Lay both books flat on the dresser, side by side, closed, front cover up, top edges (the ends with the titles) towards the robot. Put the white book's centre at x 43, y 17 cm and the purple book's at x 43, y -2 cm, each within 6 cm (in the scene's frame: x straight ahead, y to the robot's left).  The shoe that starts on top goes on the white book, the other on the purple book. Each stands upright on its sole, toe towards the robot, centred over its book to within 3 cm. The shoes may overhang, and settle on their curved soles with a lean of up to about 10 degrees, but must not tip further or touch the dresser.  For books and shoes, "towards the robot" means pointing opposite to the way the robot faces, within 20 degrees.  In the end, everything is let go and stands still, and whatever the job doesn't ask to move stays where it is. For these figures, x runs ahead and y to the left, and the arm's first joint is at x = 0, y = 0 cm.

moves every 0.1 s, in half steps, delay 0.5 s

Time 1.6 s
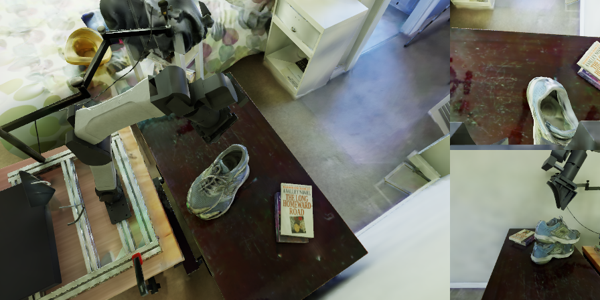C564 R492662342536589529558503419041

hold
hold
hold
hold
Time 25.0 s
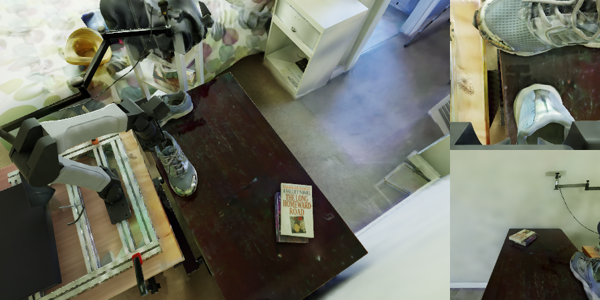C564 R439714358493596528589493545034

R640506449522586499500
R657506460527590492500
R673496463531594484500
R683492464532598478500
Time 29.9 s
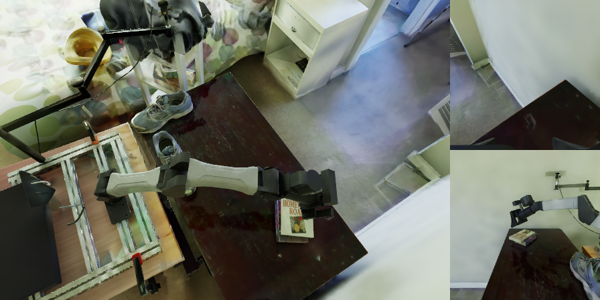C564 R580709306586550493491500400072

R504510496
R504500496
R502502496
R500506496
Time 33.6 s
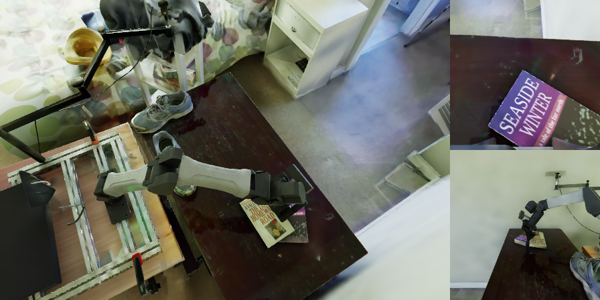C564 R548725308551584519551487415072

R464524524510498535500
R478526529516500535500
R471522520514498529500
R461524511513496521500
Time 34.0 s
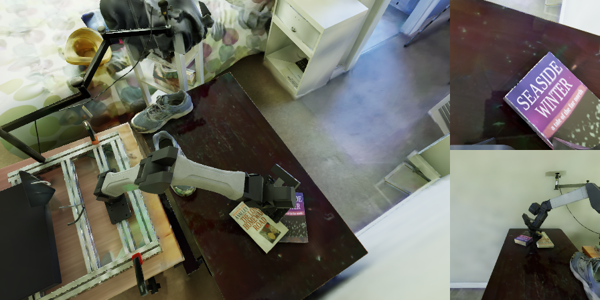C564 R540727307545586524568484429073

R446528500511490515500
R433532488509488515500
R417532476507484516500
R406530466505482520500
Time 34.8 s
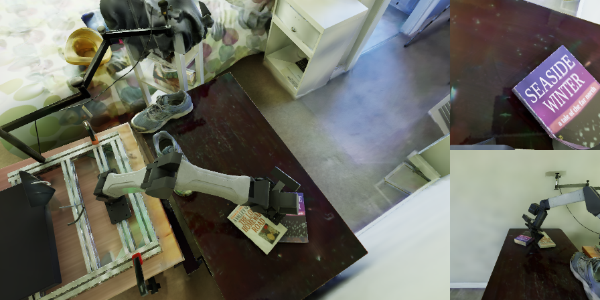C564 R538727306536588531575493434073

R392518441495456522500
R392518439495456522500
R400516437495462522500
R422506443495464516500
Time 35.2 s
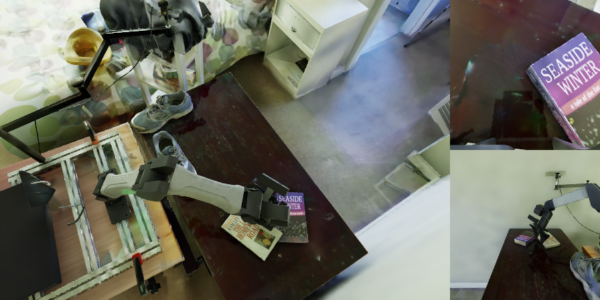C564 R530728301532587538583493445073

R445504458495474512500
R460504469495482510500
R473488486495490508500
R480472495497494508500
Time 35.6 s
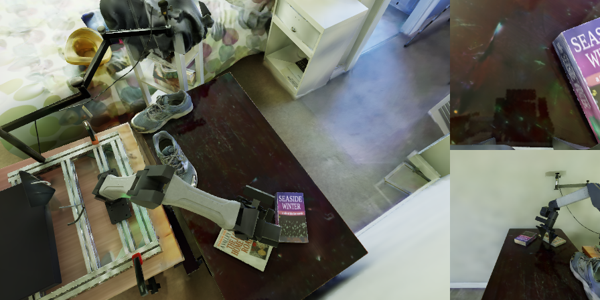C564 R520730292521588543592497462073

R488436503497496508500
R493402510498498506500
R487404477492504505500
R474422446487508507500
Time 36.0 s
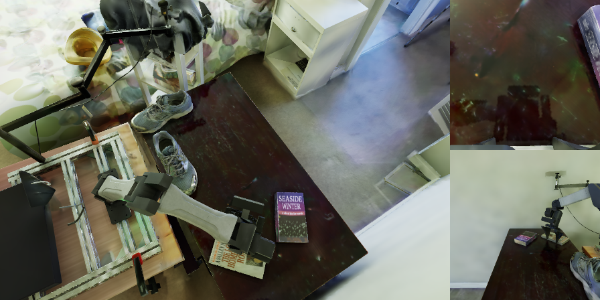C564 R514731286514589544596499472073

R458460409485514511500
R452488379481518513500
R453510369479518513500
R458518375479516513500
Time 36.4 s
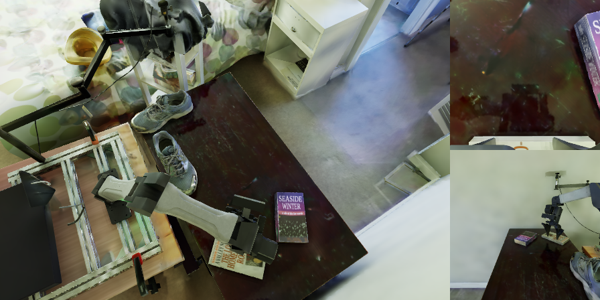C564 R514723284513590542597498474073

R469512400481510511500
R479502418484508507500
R484494445488504505500
R484492465492502505500
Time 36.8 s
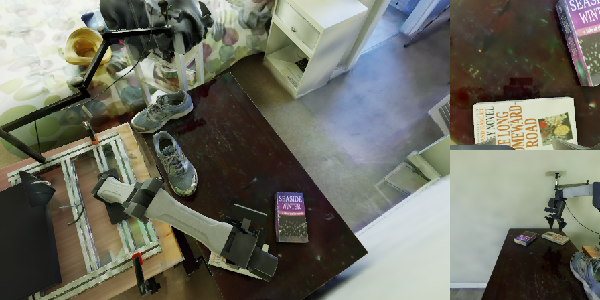C564 R511716269515593534594497467073

R487490485496500506500
R490490497
R492490503
R492490505
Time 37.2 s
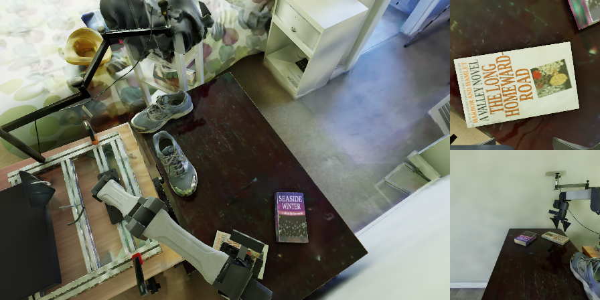C564 R507721252514596524591497459073

R494490506
R494490506
R496490504
R498492502
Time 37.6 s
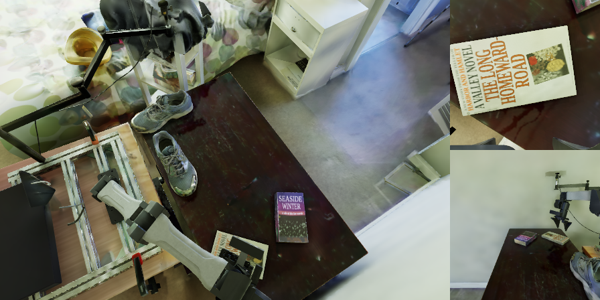C564 R507721248514597521591496459073

R502492502
R502496502
R502496502
hold
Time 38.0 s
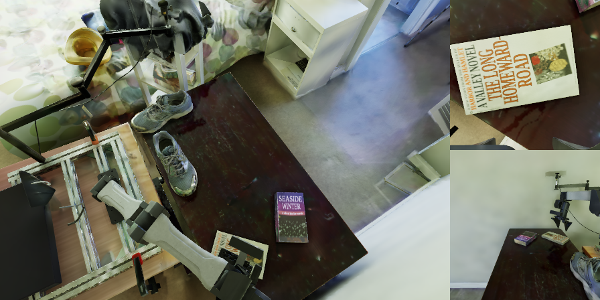C564 R506721248512597522591498459073

hold
R516496507500520496500
R529492514502538494500
R554488528507570488500
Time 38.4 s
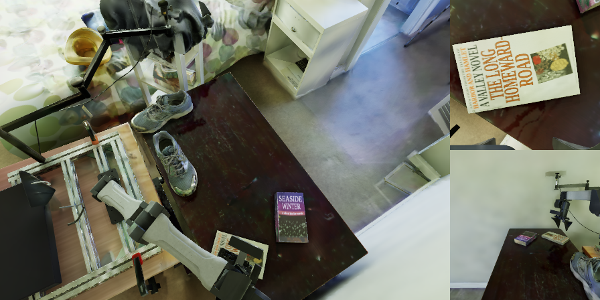C564 R505720248512597522591498459073

R577484541509594483500
R593490550513610479500
R597490555516618477500
R595488552518624475500
R593484546518628475500
R588478538516628475500
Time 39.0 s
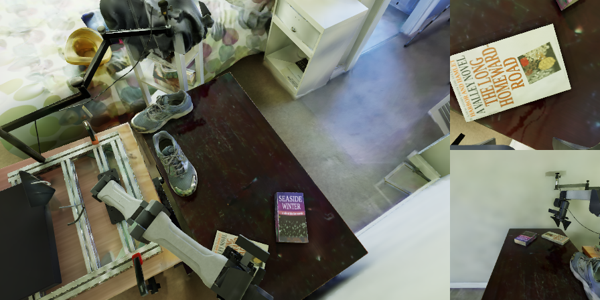C564 R508718249517597519582497442073

R584474530512626473500
R573500519509598479500
R559524510507570484500
R542554501505542492500
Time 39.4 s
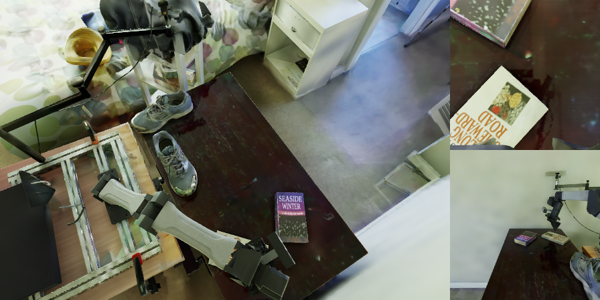C564 R521719258531594510541496409073

R530582494504526498500
R518584495504514502500
R512572499502508502500
R510544501
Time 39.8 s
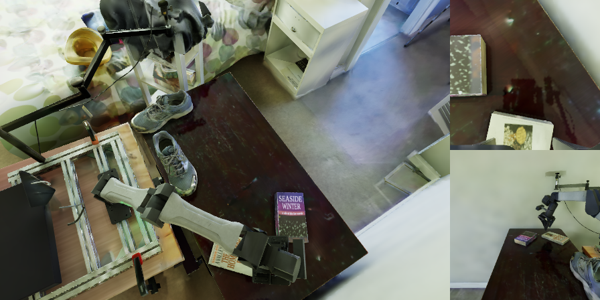C564 R532718264540591494490498400073

R510526501
R508526501
R508526501
R510526501
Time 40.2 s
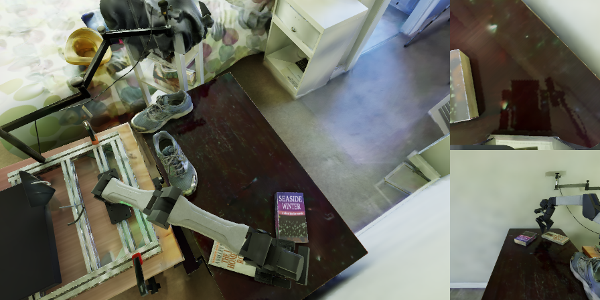C564 R535727264540591491478500402073

R510526501
R508526501
R508524501
R508526501
R510526501
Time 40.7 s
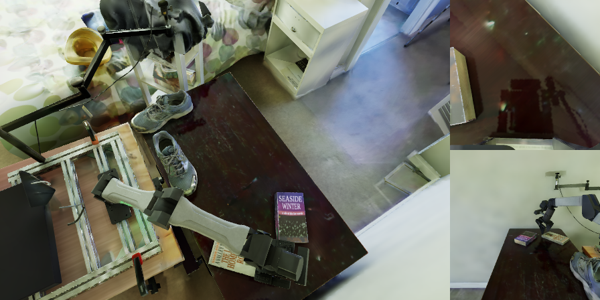C564 R535728264540591491478500403073

R508526501
R510526501
R508526501
R500522502
R490520505
R471520510
R453522515
R433522520504504504500
R420524523503502508500
R418524525505502510500
R418524523505502510500
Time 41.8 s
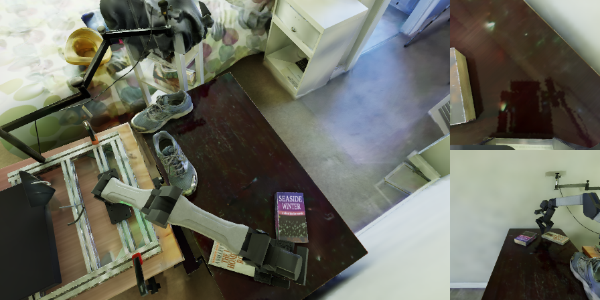C564 R535728264542590490477499403073

R429524519505502510500
R435524516505502512500
R451508511507502513500
R459494507507502514500
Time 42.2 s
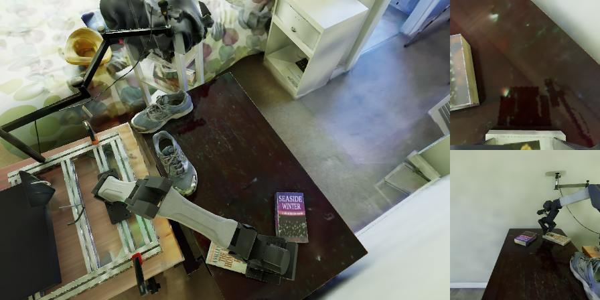C564 R529728266545588488477499403073

R468458506507502514500
R476422504507502514500
R475414490501478510500
R469426478499454508500
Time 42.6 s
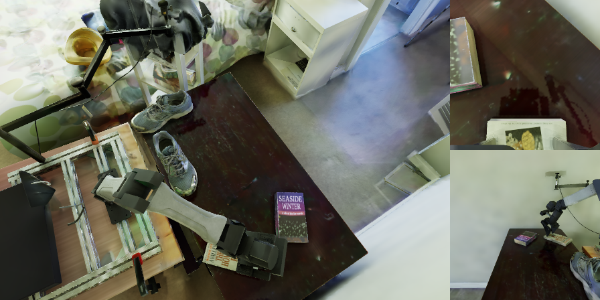C564 R524728268546588488477499403073

R438472472499426514500
R420496471499408518500
R420508473499396516500
R427508475499388512500
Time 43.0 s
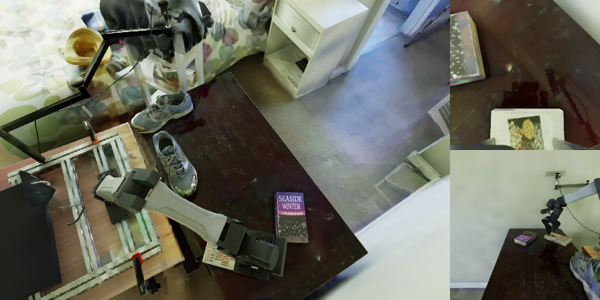C564 R522722268542590489477499403073

R435506478499382508500
R439512478499380508500
R435522478501382510500
R431528479503384512500
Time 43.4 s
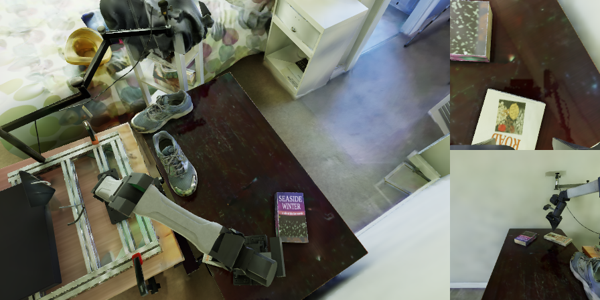C564 R515716262539592500508497400073

R437526484503398512500
R445520488503410510500
R460512495504430506500
R472510496502446504500
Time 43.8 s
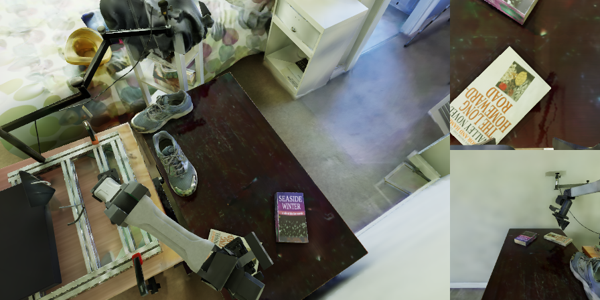C564 R505716255530594516558495419073

R482508497502466502500
R488508497502480502500
R494508496502490502500
R496510496
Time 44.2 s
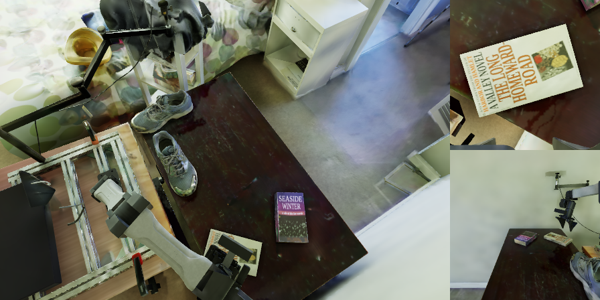C564 R496719251514595527589500454073

R496510496
R496510498
R496508498
R496506498
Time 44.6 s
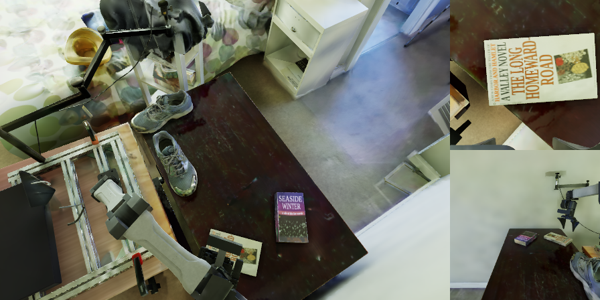C564 R494718251509595530596501470073

hold
hold
hold
hold
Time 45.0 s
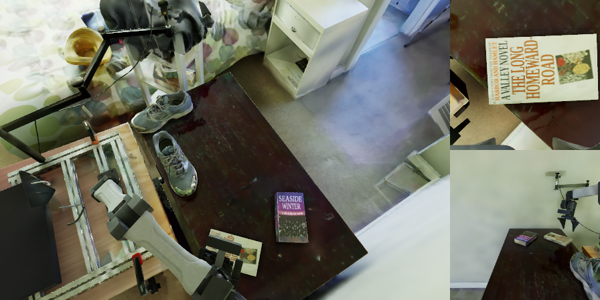C564 R494719251508595530596501472073

R524498494498508498500
R549498487496516494500
R557498486496520494500
R551502491498522494500
R530502506502516500500
R515502517506510502500
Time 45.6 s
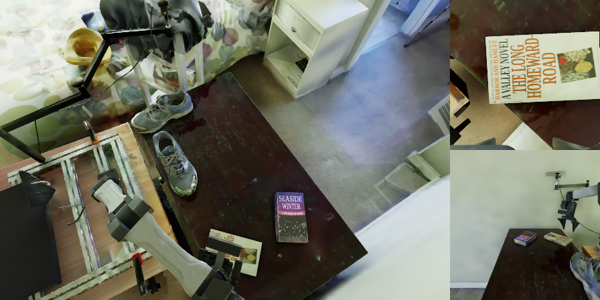C564 R494720250508595531596501472073

R505500520506506502500
R501502520506504502500
R501502518506502500500
R501502518
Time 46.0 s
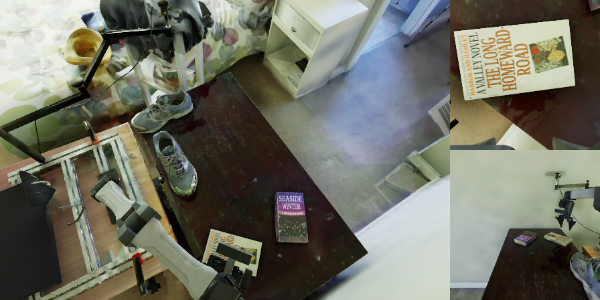C564 R501719245514596525593496464073

R503500516
R505496510
R506492506
R502494502
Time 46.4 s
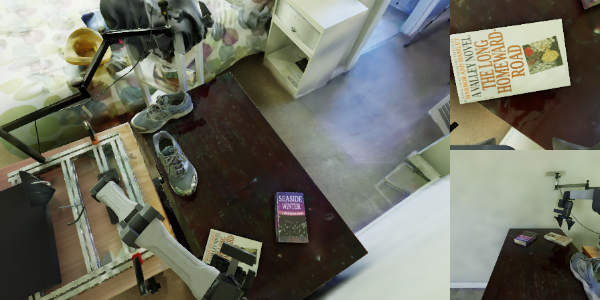C564 R502719245514596525592497461073

R500494498
R500494496
R500492496
R500492496
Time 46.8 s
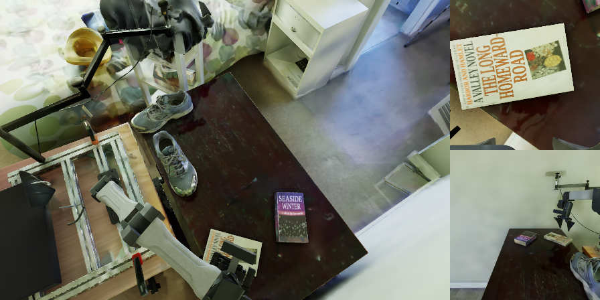C564 R502720247514595528592498461073

R500492496
R500492496
R500492496
R500494498
R502494498
R508510505498492502500
R513526509496486504500
R519546513496478506500
R523570520495472510500
R521576517497474510500
R515580511497478510500
R506564502497486508500
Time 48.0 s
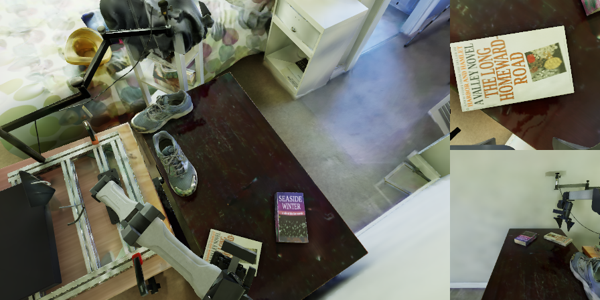C564 R502720248514595528592498461073

R502548494498492506500
R498542494500494506500
R494540498499496508500
R494540498499496508500
